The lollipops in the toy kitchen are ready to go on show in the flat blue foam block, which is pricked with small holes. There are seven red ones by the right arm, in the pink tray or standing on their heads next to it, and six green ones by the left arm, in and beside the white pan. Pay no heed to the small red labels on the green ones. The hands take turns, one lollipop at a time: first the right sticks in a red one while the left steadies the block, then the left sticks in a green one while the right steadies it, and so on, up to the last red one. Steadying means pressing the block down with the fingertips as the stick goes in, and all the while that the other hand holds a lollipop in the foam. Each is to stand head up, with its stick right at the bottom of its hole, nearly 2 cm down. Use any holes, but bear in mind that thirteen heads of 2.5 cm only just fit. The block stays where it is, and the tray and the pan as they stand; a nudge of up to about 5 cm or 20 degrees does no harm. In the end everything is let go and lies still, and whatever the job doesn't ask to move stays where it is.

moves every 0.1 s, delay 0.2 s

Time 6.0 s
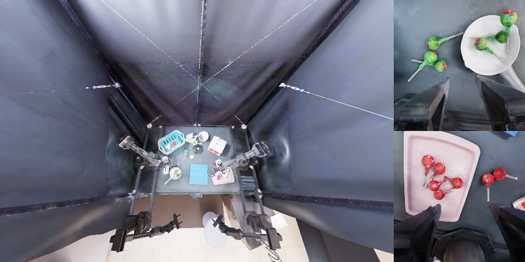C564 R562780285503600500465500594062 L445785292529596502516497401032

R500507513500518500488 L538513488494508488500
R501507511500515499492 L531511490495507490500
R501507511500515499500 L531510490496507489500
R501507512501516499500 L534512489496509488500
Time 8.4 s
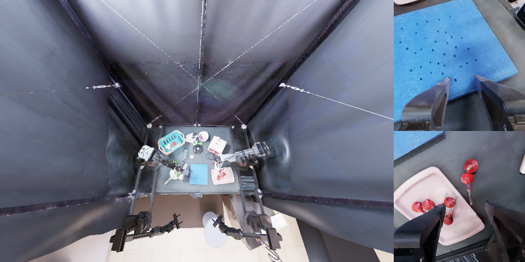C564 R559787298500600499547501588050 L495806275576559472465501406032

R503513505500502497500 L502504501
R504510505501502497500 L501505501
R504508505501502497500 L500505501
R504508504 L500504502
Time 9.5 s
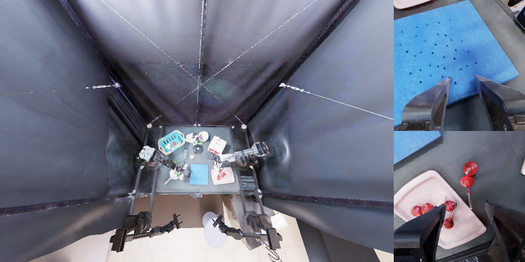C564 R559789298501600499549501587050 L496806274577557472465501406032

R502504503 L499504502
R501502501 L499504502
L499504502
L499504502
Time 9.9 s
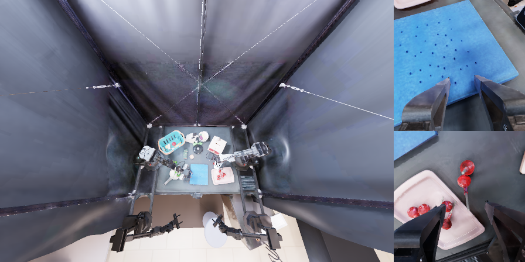C564 R560790299502600499549499587050 L496806274577557472465501406032

R500506501500498500483 L499504502
R500511502500496500483 L499504502
R501520501500494500490 L499504502
R501526501500494500500 L499504502
R501530501500495500500 L499504502
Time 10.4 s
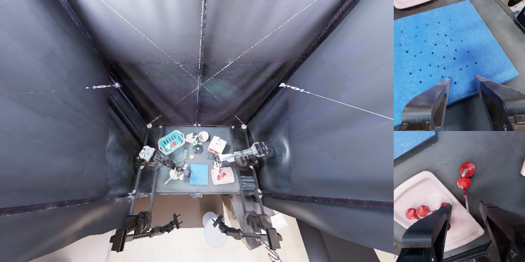C564 R560793299502600499546499589034 L496806274577557472465501406032

R500528501500497500500 L499504502
R500523501 L499504502
R500519501 L499504502
R500516501 L499504502
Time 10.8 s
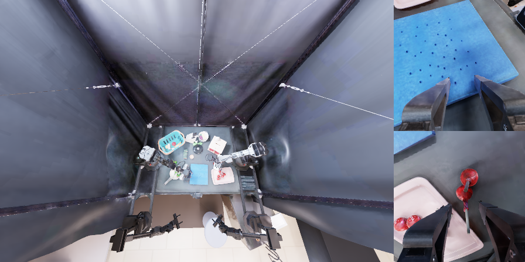C564 R560803300502600499543500590034 L496806274577557472465501406032

R501514501 L499504502
R501512500 L499504502
R501510500 L499504502
R501507500 L499504502
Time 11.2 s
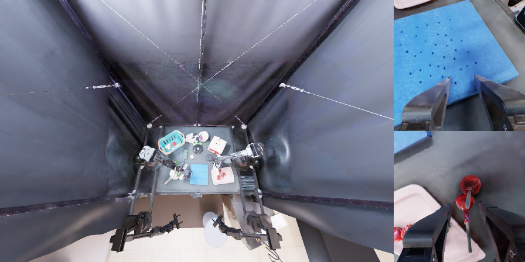C564 R560808300502600499543500590034 L496806274577557472465501406032

R501507500 L499504502
R501508500 L499504502
R501507500 L499504502
R501506500 L499504502
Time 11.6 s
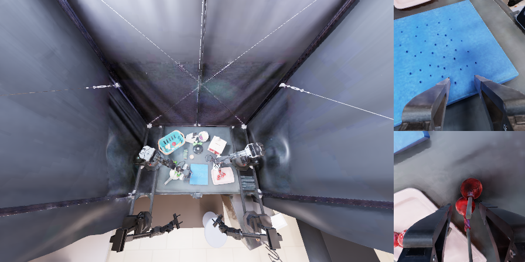C564 R560810300502600499543500590034 L496806274577557472465501406032

R501504500 L499504502
R501502500 L499504502
L499504502
L499504502
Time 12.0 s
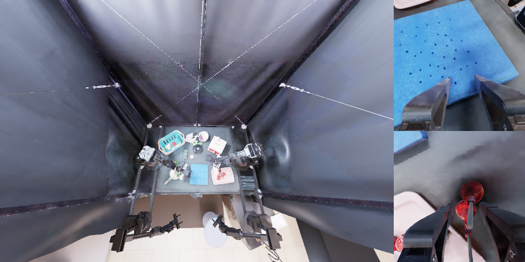C564 R560811300502600499543500590034 L496806274577557472465501406032

L499504502
L499504502
L499504502
L499504502
L499504502
L499504502
R500500500500499500475 L499504502
R500500500500500500475 L499504502
R500500500500500500486 L499504502
R500500500500500500486 L499504502
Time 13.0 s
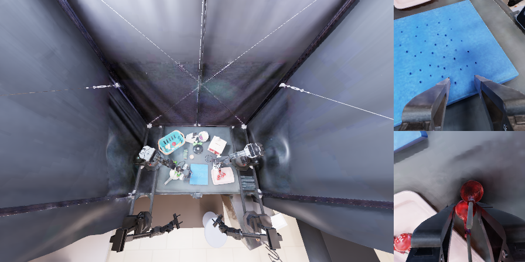C564 R560811300503600500542499591023 L496806274577557472465501406032

R500500500500500500486 L499504502
R500499500 L499504502
R500497500 L499504502
R500491499501499500490 L499504502
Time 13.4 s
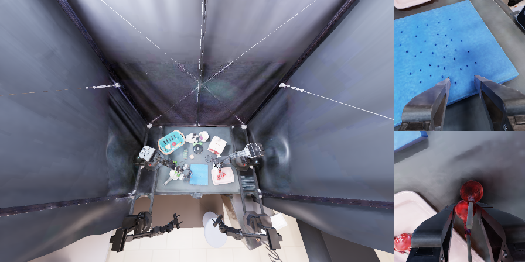C564 R560811300503600500542499591023 L496806274577557472465501406032

R498484498 L499504502
R492483489506494506490 L499504502
R486484479510490510490 L499504502
R484487471512486513490 L499504502
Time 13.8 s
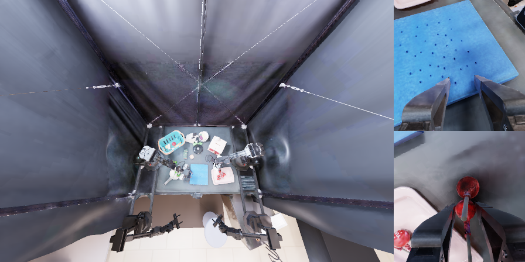C564 R561809300504600503541496591023 L496806274577557472465501406032

R482487470512485514490 L499504502
R481488470511486516490 L499504502
R480489469510486517490 L499504502
R480490467509486518490 L499504502
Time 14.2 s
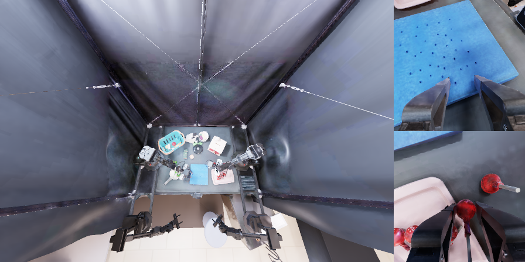C564 R557807291488598517527486595023 L496806274577557472465501406032

R480491466508486519490 L499504502
R481492464505487519490 L499504502
R481493463504487519490 L499504502
R482493462501487519490 L499504502
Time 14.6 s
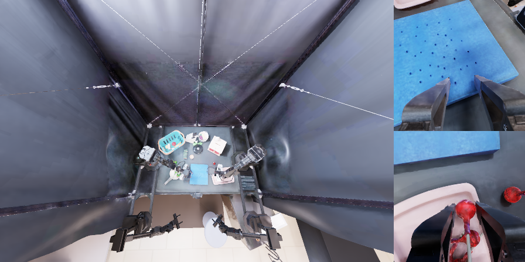C564 R551804281464590523516482597023 L496806274577557472465501406032

R482493460500487519490 L499504502
R483494459497488519490 L499504502
R483495458496488518490 L499504502
R488496470497491512490 L499504502
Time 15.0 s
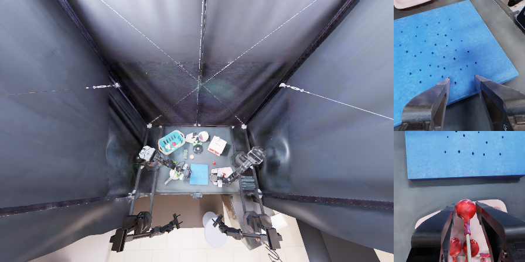C564 R544802268442580516508486599023 L496806274577557472465501406032

R489499473496491510490 L499504502
R488500472494493510490 L499504502
R489501471493492510490 L499504502
R493500478496494507490 L499504502
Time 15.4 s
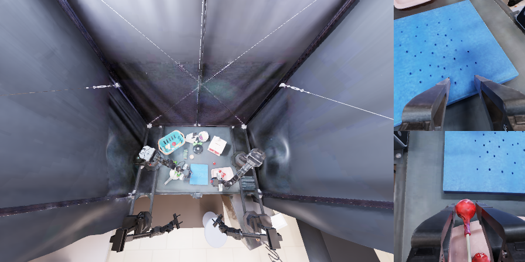C564 R540802258430571505500493600023 L496806274577557472465501406032

R497505487499496504490 L499504502
R499509493 L499504502
R499511495 L499504502
R500509496 L499504502
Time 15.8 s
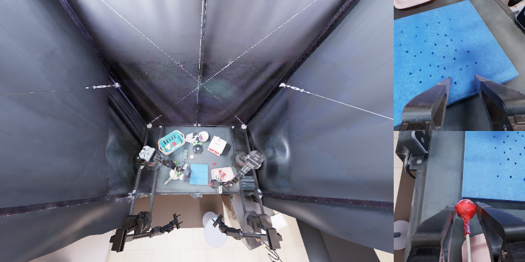C564 R538805253426568499496497600023 L496806274577557472465501406032

R500508496 L499504502
R500507496499499501490 L499504502
R501504497 L499504502
R501504498 L499504502
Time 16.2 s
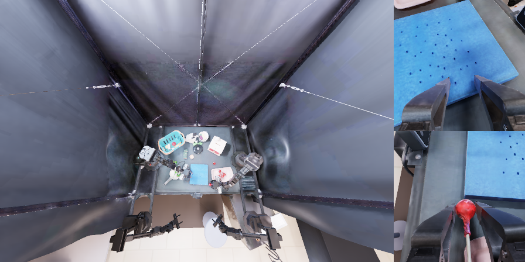C564 R538808253426567499496497600023 L496806274577557472465501406032

R501505498 L499504502
R500504499 L499504502
R501503499 L499504502
L499504502
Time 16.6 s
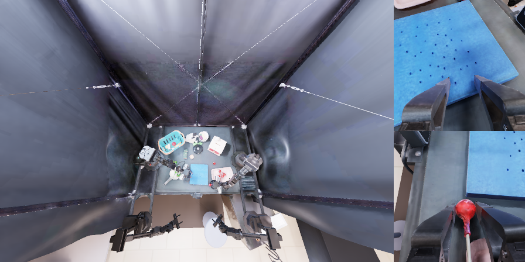C564 R538810252426567498495497600023 L496806274577557472465501406032

L499504502
L499504502
L499504502
L499504502
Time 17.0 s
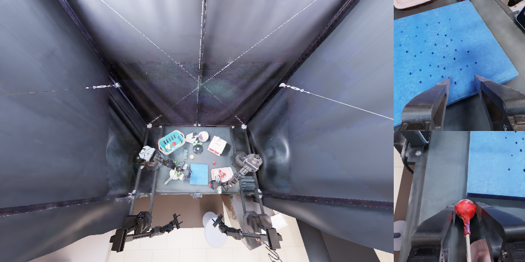C564 R538810252426567498495497600023 L496806274577557472465501406032

L499504502
L499504502
L499504502
R500500500500500500514 L499504502
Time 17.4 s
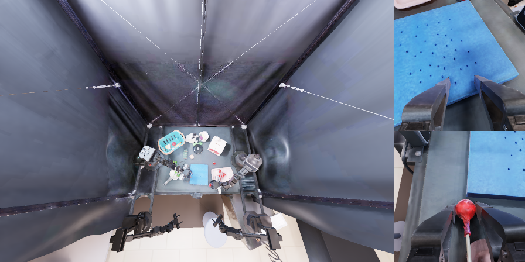C564 R538810252426567498495497600023 L496806274577557472465501406032

R500500499500500500514 L499504502
R500500499500500500511 L499504502
R499498499 L499504502
R499497499 L499504502
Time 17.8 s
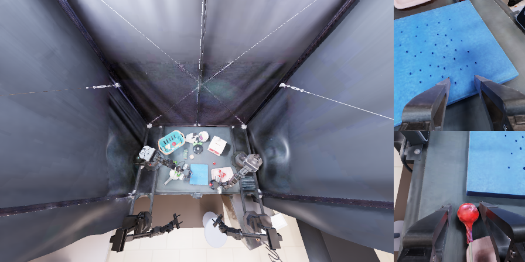C564 R538811252426567498495497600035 L496806274577557472465501406032

R499497499 L499504502
R499497499 L499504502
R498491500 L499504502
R498486500 L499504502
R498478499502502500500 L499504502
R497471498505504500500 L499504502
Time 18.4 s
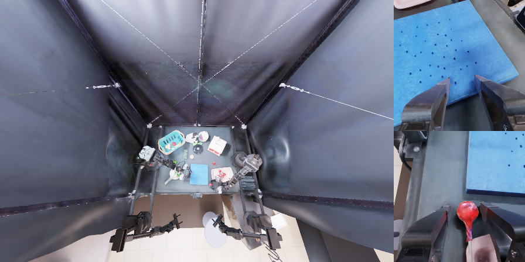C564 R539811253427568499495496600035 L496806274577557472465501406032

R495470496508507496514 L499504502
R496472496509510492514 L499504502
R497476496507511487508 L499504502
R497480496504511485500 L499504502
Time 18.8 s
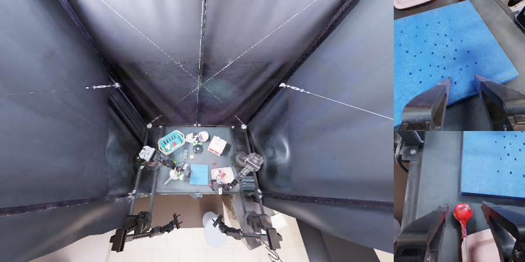C564 R539805254431572513499482598048 L496806274577557472465501406032

R497483496500510482500 L499504502
R496487498499510480500 L499504502
R494487499496509480500 L499504502
R495487498494506480500 L499504502
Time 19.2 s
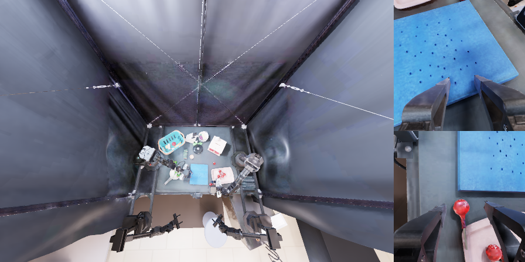C564 R540800253454585524504474597049 L496806274577557472465501406032

R495487498491504481500 L499504502
R494487498490503481500 L499504502
R494487497488502482500 L499504502
R493487497487501483500 L499504502
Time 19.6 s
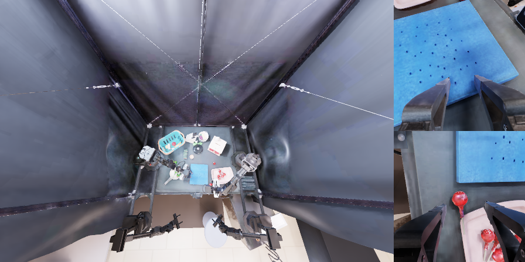C564 R541798252476595521501479598049 L496806274577557472465501406032

R493488497487500485500 L499504502
R493489497487499487500 L499504502
R493493497489499491500 L499504502
R492496497491500495500 L499504502
